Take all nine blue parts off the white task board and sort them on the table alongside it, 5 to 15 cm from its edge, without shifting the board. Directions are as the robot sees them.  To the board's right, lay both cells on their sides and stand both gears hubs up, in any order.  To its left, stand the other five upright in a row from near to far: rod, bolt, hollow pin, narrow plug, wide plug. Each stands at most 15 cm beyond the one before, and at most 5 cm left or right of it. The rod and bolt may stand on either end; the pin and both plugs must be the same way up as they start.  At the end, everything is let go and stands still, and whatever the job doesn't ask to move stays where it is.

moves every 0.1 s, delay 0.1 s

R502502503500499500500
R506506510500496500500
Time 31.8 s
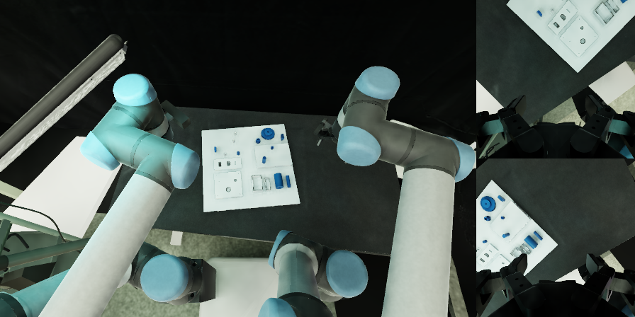C563 R568672340500600502577501437085 L445674337500600499574499433085

R513513521500491500500
R520521530499486500500
R527529538499482500500
R532536542499479500500
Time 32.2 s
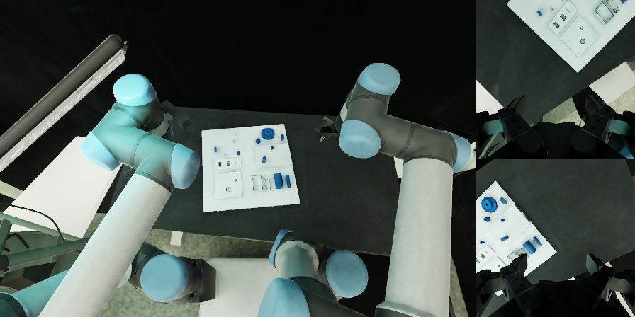C563 R573677348500600502585501447085 L445674337500600499574499433085

R536542544499478500500
R537548543499476500500
R537552540499476500500
R537553535499476500500
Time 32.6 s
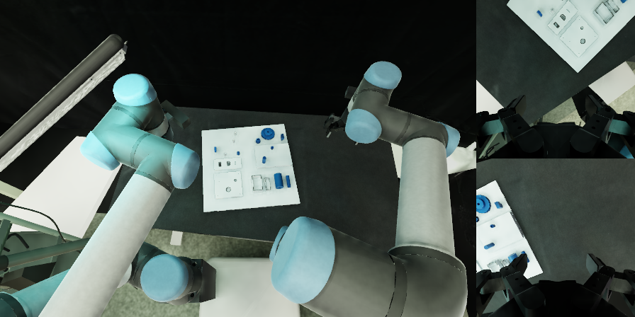C563 R586692364500600501596500473085 L445674337500600499574499433085

R535553530498478500500
R531550524498480500500
R525544518499483500500
R519534512499487501500
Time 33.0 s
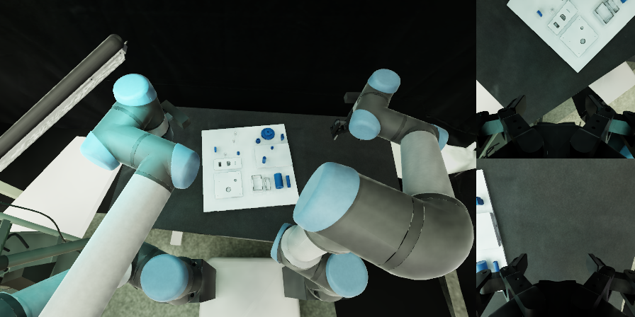C563 R598709375500600500600500500085 L445674337500600499574499433085

R512522506499492501500
R505511502499497501500
R501504499
R500502499
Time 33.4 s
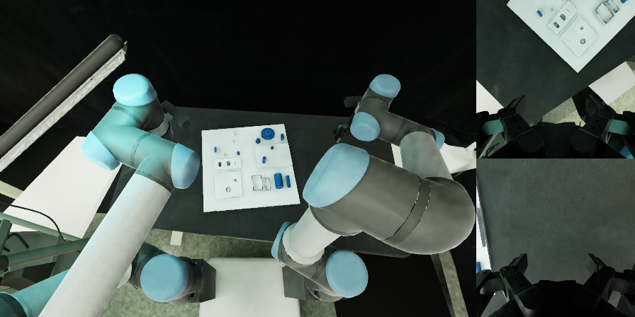C563 R602716378500600500600500509085 L445674337500600499574499433085

R500502498
R500502499
R500502498
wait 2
L502500503
L509501512500497500500
L520502525500494500500
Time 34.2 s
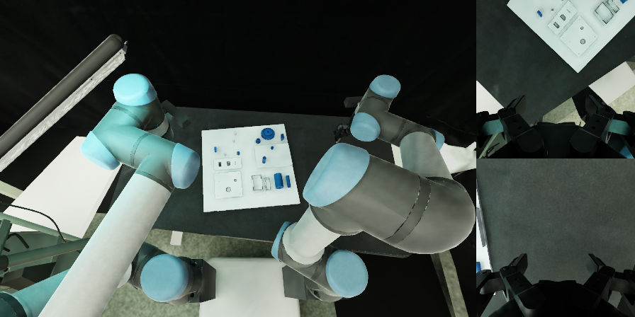C563 R602716377500600500600500509085 L445674337500600499574499433085

L532505539500490500500
L543509550500487500500
L554514559500484500500
L564521565500483500500
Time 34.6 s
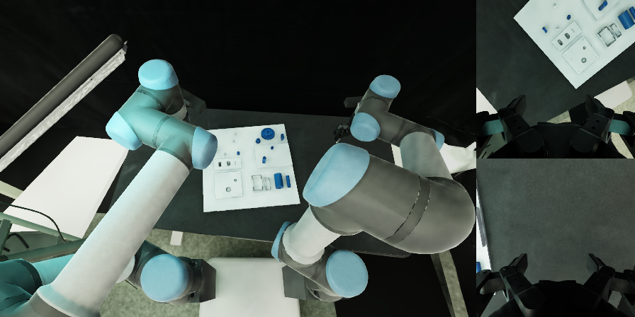C563 R602716377500600500600501509085 L457677351500600499582499443085

L574530567500482501500
L582539566500480501500
L588548563500479500500
L591556557500479500500
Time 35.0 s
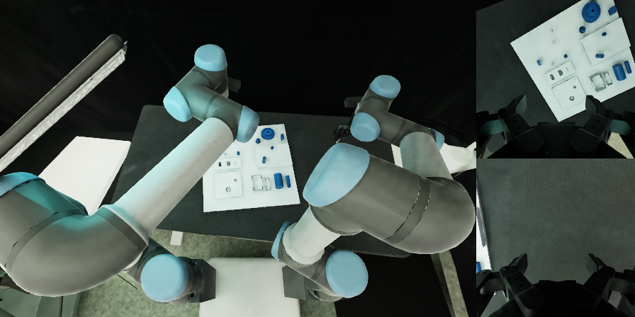C563 R602716377499600500600501509085 L485688375500600499593500464085

L591563550500480500500
L589568541500480501500
L584571532500481500500
L577570523500483500500
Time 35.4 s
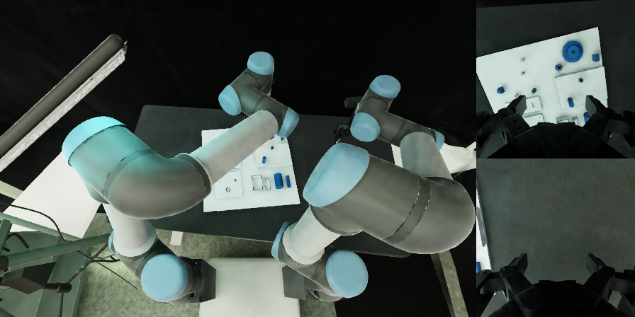C563 R602716377499600500600501509085 L517710392500600500599500489085

L566564516500486500500
L554556510500488501500
L540543505500491501500
L525528502500494500500
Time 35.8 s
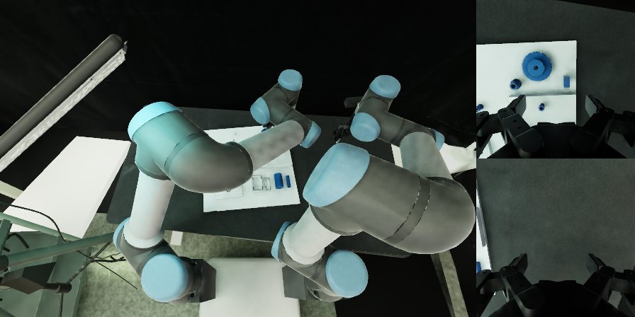C563 R602716377499600500600501509085 L540732397500600500600500507085

L511513501
L503505500
hold
hold
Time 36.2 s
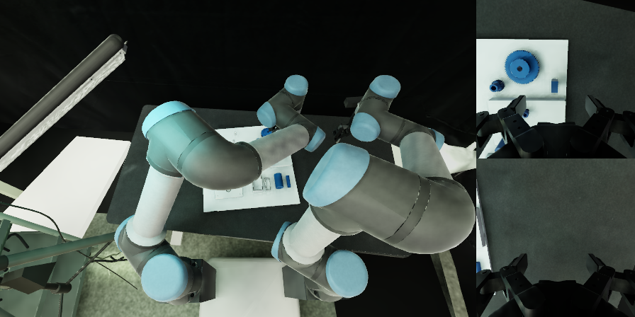C563 R602716377499600500600501509085 L544736398500600500599500510085

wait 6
L499504504500502500460
L498508507500504500460
L497513508500504500460
L498514506500503500460
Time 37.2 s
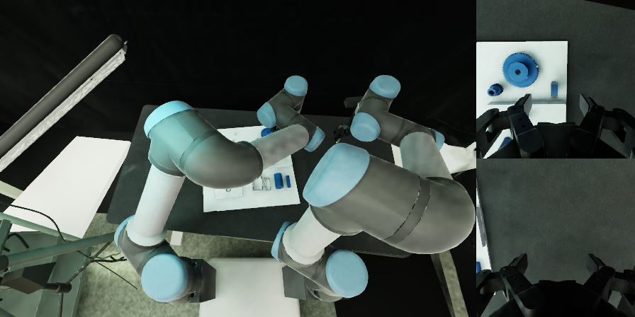C563 R602716377499600500600501509085 L544739399500600500600500507061

L498513503500501500473
L498512502500500500482
L498508501500500500493
L498506501
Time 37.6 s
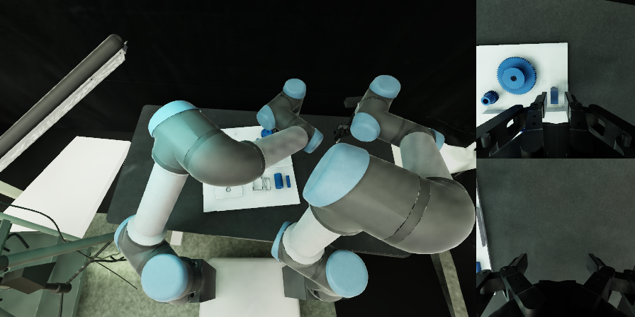C563 R602716377499600500600501509085 L544743400500600500600500506026

L498503500
L498502500
L498500500500500500473
L498500500500500500473
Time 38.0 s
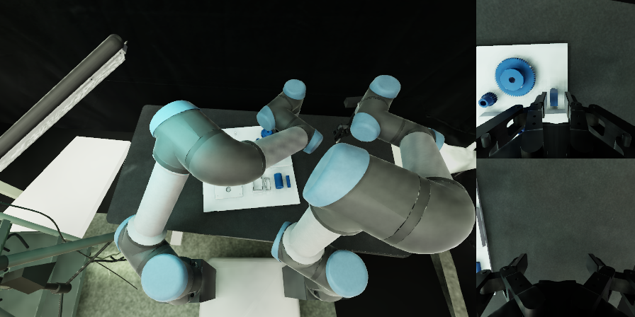C563 R602716377499600500600501509085 L544744400500600500600500506026

L498498500500500500474
L499497500500500500488
L499494500500500500489
L500492500500500500489
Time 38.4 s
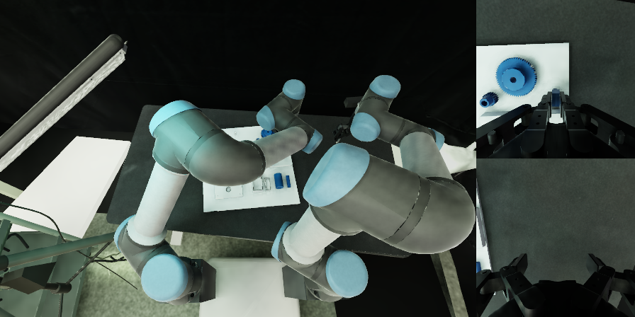C563 R602716377499600500600501509085 L544744400500600500600500506011

L500488501
L501485501
L501481501
L501479501
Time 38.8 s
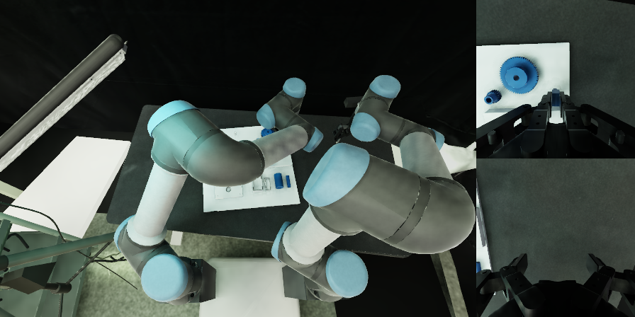C563 R602716377499600500600501509085 L543741400499600499600501506011

L501478502
L502478502
L502483502
L501489501
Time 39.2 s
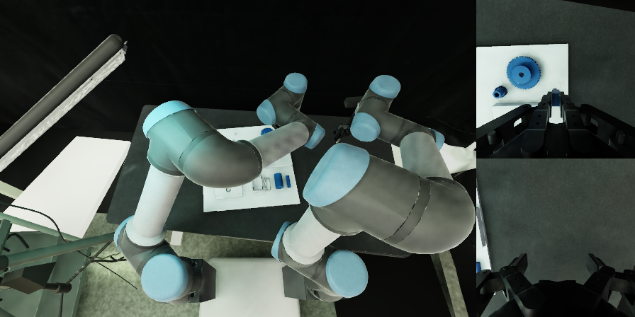C563 R602716377499600500600501509085 L543736400499600499600501506011

L501494501
L501494501
L501495501
L501495501
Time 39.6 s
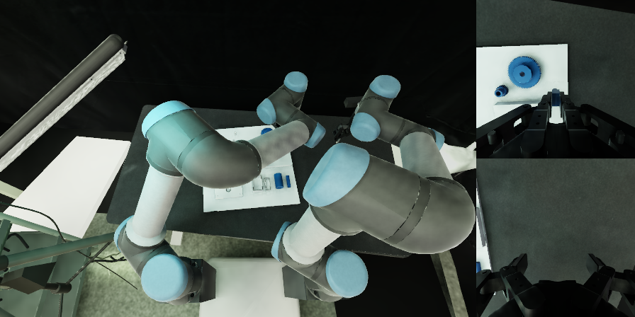C563 R602716377499600500600501509085 L543735400500600499600501506011

L501496501
L501498501
hold
hold
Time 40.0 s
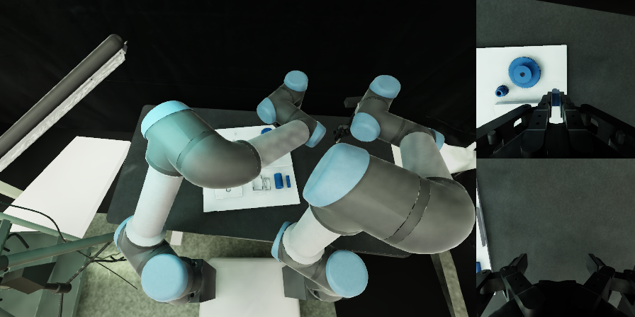C563 R602716377499600500600501509085 L544734400500600500600500506011

hold
L487499505
L451500515
L401501526
L354503527
L394503516
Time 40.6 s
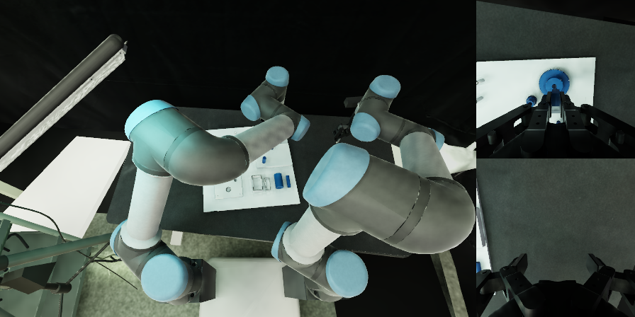C563 R602716377499600500600501509085 L522734407500600500600500505011

L380504505
L363505492
L376505491
L387504480
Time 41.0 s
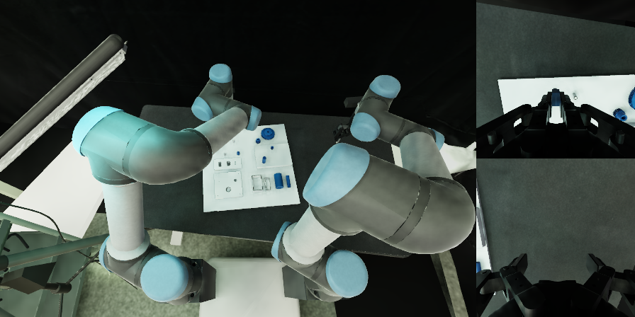C563 R602716377499600500600501509085 L475735409500600500600500506011

L393505471
L375506460
L421505469
L465504483
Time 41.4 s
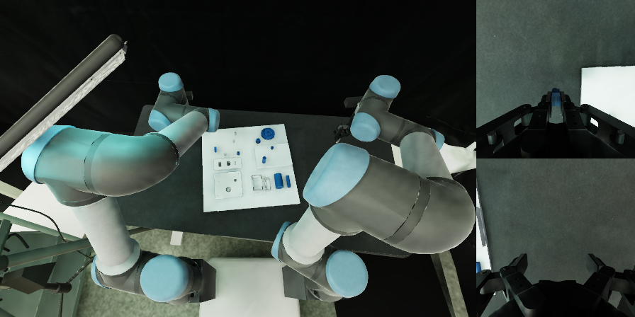C563 R602716377499600500600501509085 L436736400500600500600500506011

L491503494
L499502498
L499502498
L500501498
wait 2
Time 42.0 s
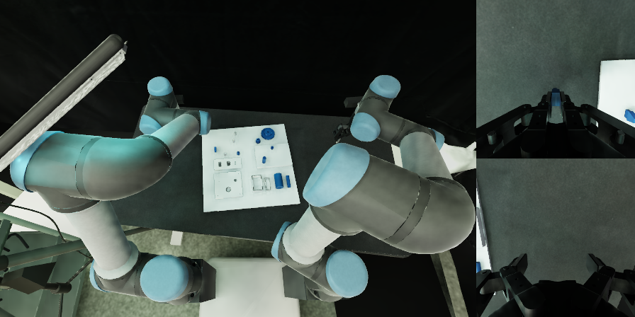C563 R602716377499600500600501509085 L431736397500600500600500506011

R489503499
R461511494
R423521484
R393530469
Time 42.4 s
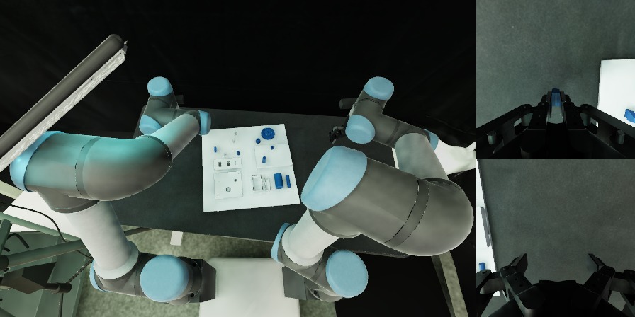C563 R594719376499600500600501509085 L431736397500600500600500506011

R380534453500501499500
R383535438
R398532432
R423526437500501500500
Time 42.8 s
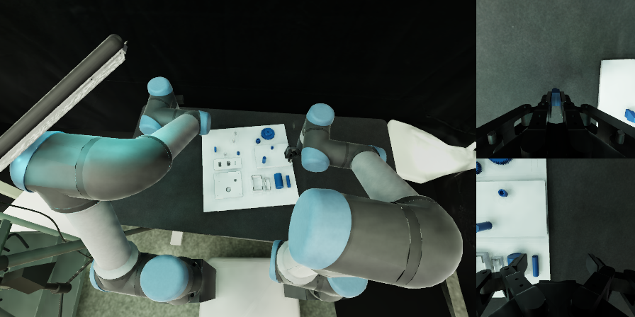C563 R553731359500600500600500507085 L431736397500600500600500506011

R453517456
R479508479
R494502494
hold
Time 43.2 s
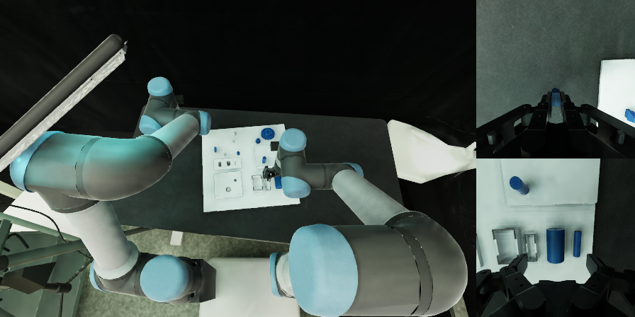C563 R537736345500600499600500506085 L431736397500600500600500506011

hold
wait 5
R499504503500500500460 L499505500
R499508505500500500460 L499509500
R498512506500500500461 L499513500
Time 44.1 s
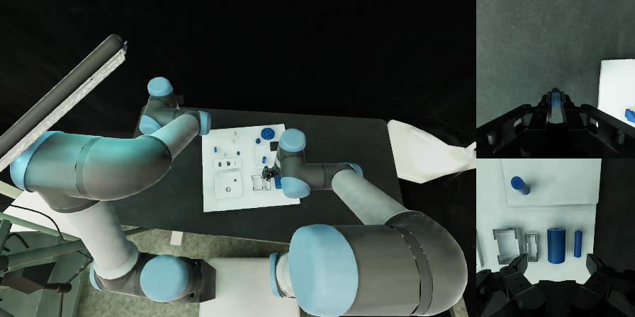C563 R537737345500600500600500507078 L431737397500600500600500506011

R499512505500500500475 L499513500
R499513503500500500489 L499514499
R500514501 L499515499
R500513500 L499514499
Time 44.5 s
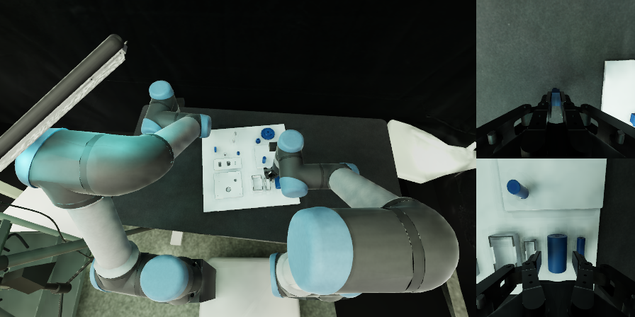C563 R536741347500600500600500507045 L431741397500600500600500506011

R500511499 L499512500
R500507499 L500508500
R500506499 L500507500
R500503500 L499505500
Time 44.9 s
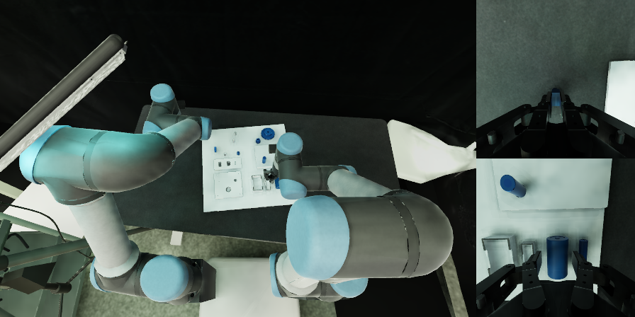C563 R536744347500600500600500507045 L431744397500600500600500506011

L499504500
R500500499500500500460 L499502500500500500519
R500499499500500500460 L499502500500500500519
R500498500500500500460 L499502500500500500519
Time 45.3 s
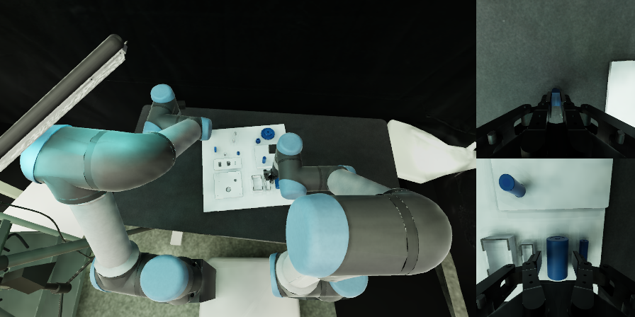C563 R536745347500600500600500507038 L431744397500600500600500506015

R500497500500500500469 L499501500500500500511
R500495501500500500470 L500498500
R500493501500500500470 L500495500
R500490501 L500489500
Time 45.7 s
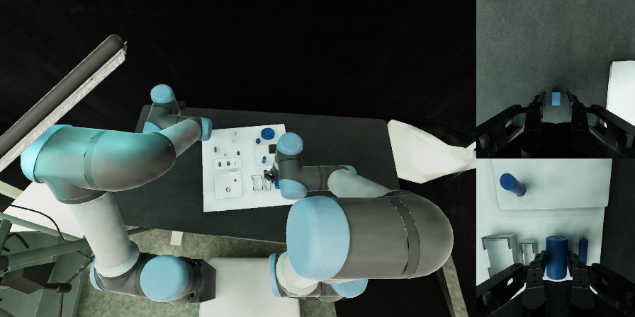C563 R536744347500600500600500507030 L431745397500600500600500506030

R500488501 L500484501
R500484501 L500481501
R500483501 L500480502
R500481501 L500480502
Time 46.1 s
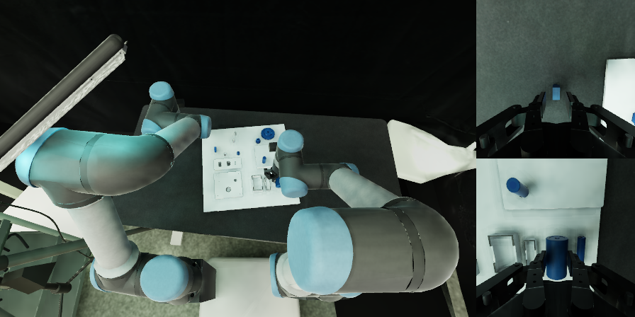C563 R536740347500600499600500507030 L431740396500600499600500506030

R500482501 L500479503
R500487502 L500485502
R500494502 L500491502
R500498501 L500496502
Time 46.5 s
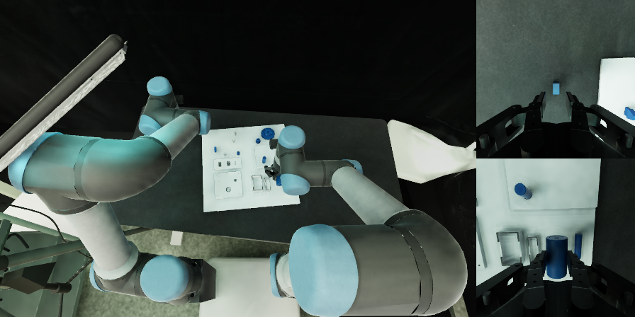C563 R536735347500600500600500507030 L431736397500600499600500506030

L500496502
L500496502
L500497502
L500498501
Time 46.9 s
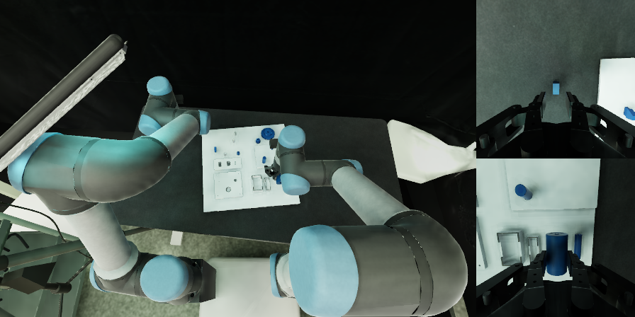C563 R536735347500600500600500507030 L431735397500600500600500506030

hold
hold
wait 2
R510500509
R537502530
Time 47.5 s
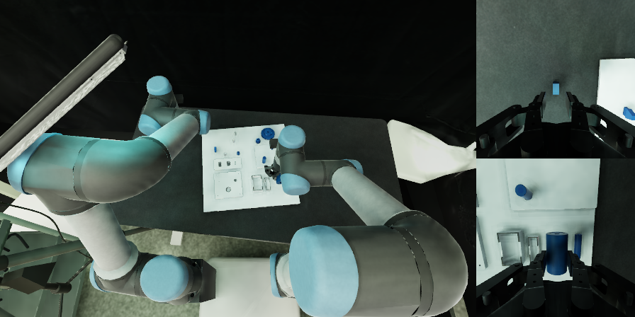C563 R536735347500600500600500507030 L431735397500600500600500506030

R572504552
R600507560
R604509550
R581508531
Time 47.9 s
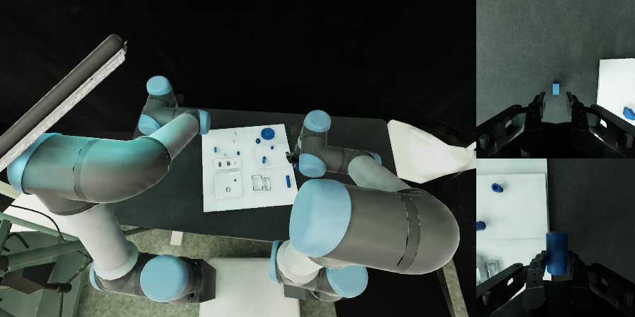C563 R562736363500600500600500507030 L431735397500600500600500506030

R541506513
R512503503
R501502500
R501502499
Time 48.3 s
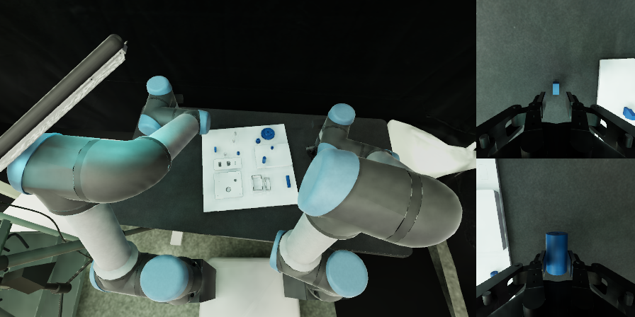C563 R577737369500600500600500507030 L431735397500600500600500506030

R500502499
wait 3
L508500501
L530499501
L561498500
L591498495500499500500
L612498486
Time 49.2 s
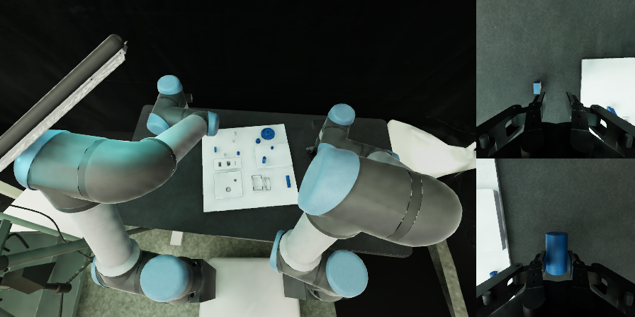C563 R577737369500600500600500507030 L444734397500600500600500506030

L624499475499498500500
L628498463
L623499453
L611499446500499501500
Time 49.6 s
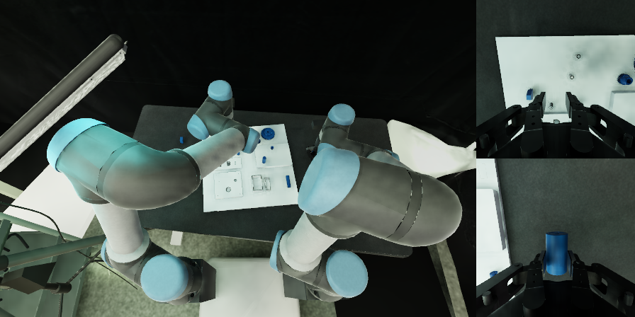C563 R577737369500600500600500507030 L488733388500600500600500508030

L592500446
L570500453
L543501468499499500500
L518502484
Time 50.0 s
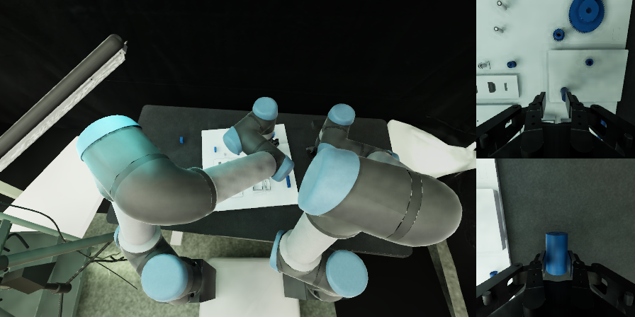C563 R577737369500600500600500507030 L519732370500600501600500508030

L503502494
L499502497
L500502498
L500502498
L500502498
L500502498
L500502499
L500501499
hold
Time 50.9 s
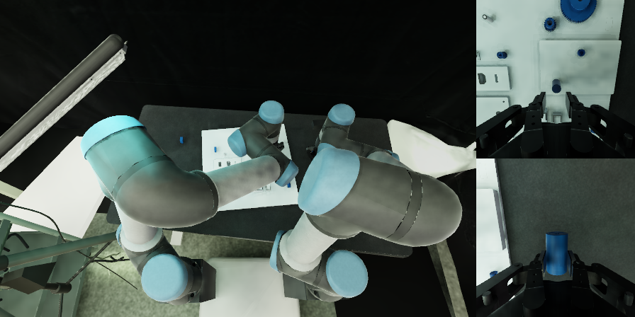C563 R577737369500600500600500507030 L522732368500600500600500509030

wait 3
R500504500 L500504503
R500508500 L500507505
R500512500 L500511506
R500512500 L501510506
R500512500 L501511505
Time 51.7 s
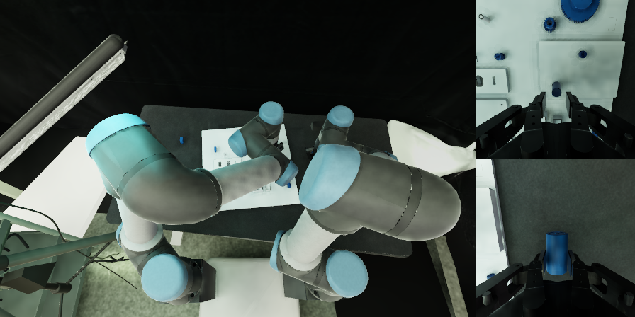C563 R577740369500600500600500507030 L522735369500600499600500509030

R500512500 L500511503
R500510500 L500510502
R500509500 L499509501
R500506500 L499507501
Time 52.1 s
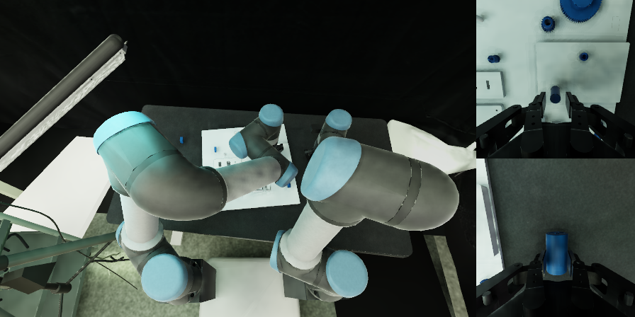C563 R577744369500600500600500507030 L522739369500600500600500509030

R500504500 L499505501
L499502501
hold
R500500500500500500515 L499500501500500500470
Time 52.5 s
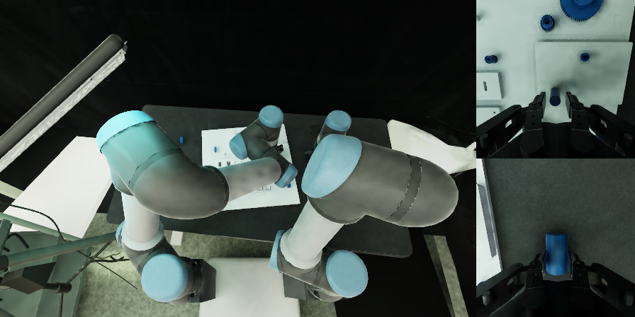C563 R577745369500600500600500507030 L522740369500600500600500509030

R500500500500500500515 L499499501500500500470
R500500500500500500515 L499498501500500500470
R500500500500500500511 L499497501500500500485
R500497500 L499495501500500500485
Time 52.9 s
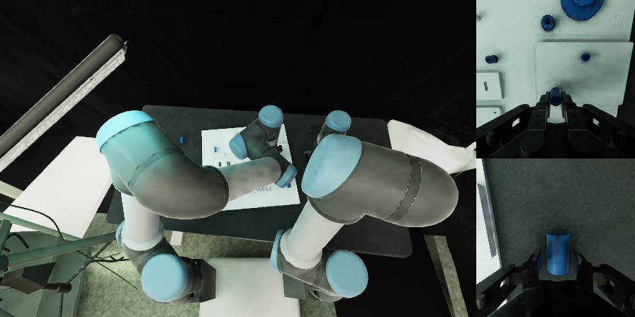C563 R577745369500600500600500507045 L522740369500600499600500509015

R500495500 L500492501501500500485
R500489500 L500488501
R501484501 L500486501
R501480502 L500484501
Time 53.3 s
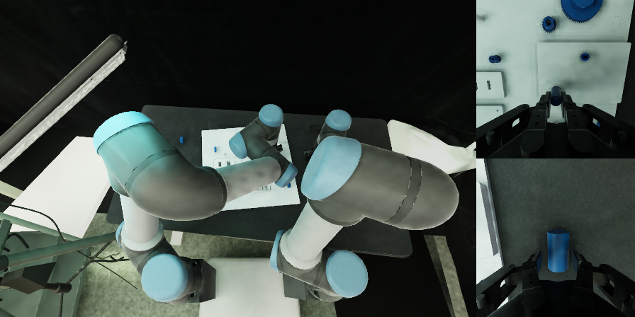C563 R577744368500600499600500507045 L522738369499600500600501509015

R501480502 L501482502
R501480502 L501480502
R501480502 L501479502
R501486503 L501486502
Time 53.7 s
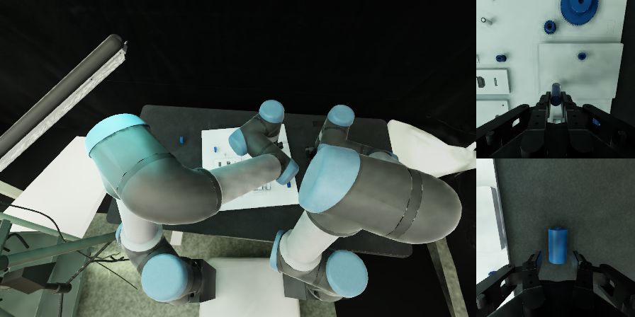C563 R577738368500600499600500507045 L522733369499600500600501509015

R501492502 L501492502
R501497502 L501496502
R501497502 L501496502
R501497502 L501497502
R501497502 L501497501
R500498501 L500498501
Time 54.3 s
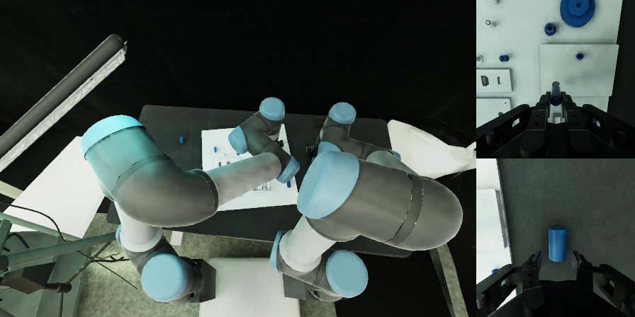C563 R577736368500600500600500507045 L522731369499600500600501509015

L500498501
hold
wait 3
L487500502
L451499505
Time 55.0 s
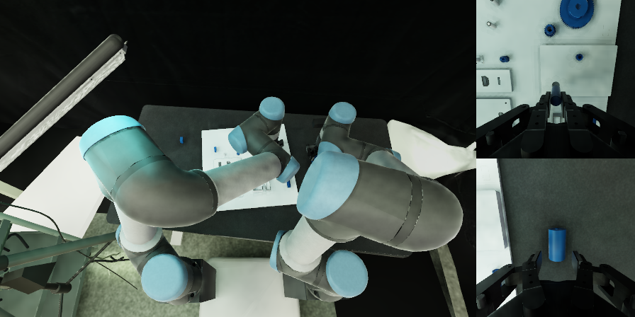C563 R577735369500600500600500507045 L522730370500600500600500509015

L402499505
L361500496
L342502480
L396503480
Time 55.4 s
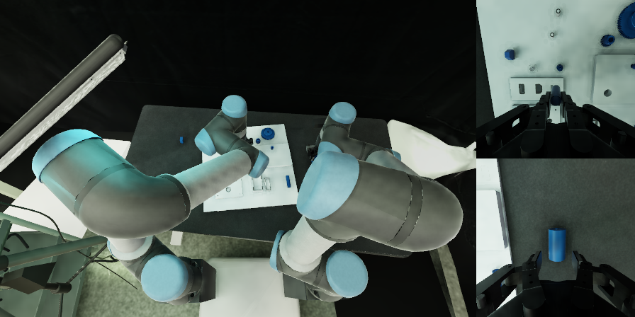C563 R577735369500600500600500507045 L486730371500600500600500509015

L403505468
L408508458
L393510445
L434508459
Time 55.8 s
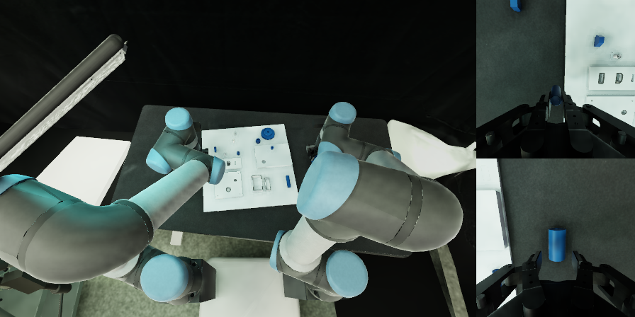C563 R577735369500600500600500507045 L447731359500600500600500509015

L470504479
L493502493
L500502498
L500502499
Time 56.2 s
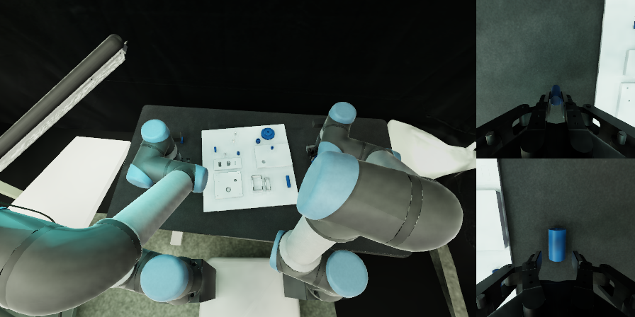C563 R577735369500600500600500507045 L435732352500600501600500509015

L500502499
L500502498
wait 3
R478501488
R434503457
R400507424
